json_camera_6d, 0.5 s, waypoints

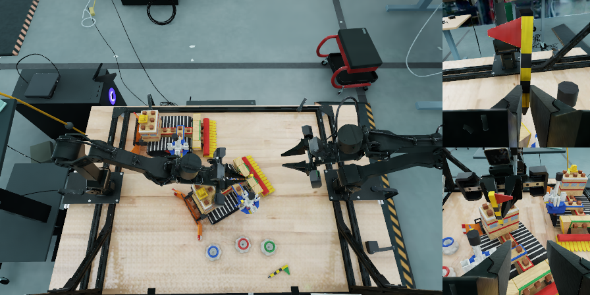R 191 38 783, -93 17 34, -1 -90 43, 29. L 64 99 821, 97 11 22, -3 94 -34, 7. Camera 1016, 0 -43 -90
{"right": {"position": [0.191, 0.038, 0.783], "rotation": [-0.376, -0.400, -0.835, -0.008, -0.900, 0.435], "gripper": 0.029}, "left": {"position": [0.064, 0.099, 0.821], "rotation": [0.240, -0.321, -0.916, -0.027, 0.941, -0.337], "gripper": 0.007}}

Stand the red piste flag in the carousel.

{"right": {"position": [0.193, 0.038, 0.781], "rotation": [-0.373, -0.408, -0.833, -0.002, -0.898, 0.440], "gripper": 0.028}, "left": {"position": [0.110, 0.058, 0.827], "rotation": [0.144, -0.436, -0.888, 0.041, 0.900, -0.435], "gripper": 0.000}}
